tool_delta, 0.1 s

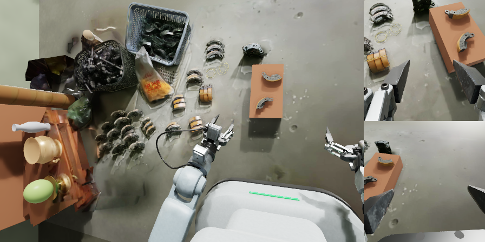R 201 763 -4, -14 59 79, 99 0 17, 101. L -170 793 14, 23 69 68, 94 2 -34, 60. Camera 991, -41 91 1, 91 41 0

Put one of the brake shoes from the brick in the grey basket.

L503538541484485519498
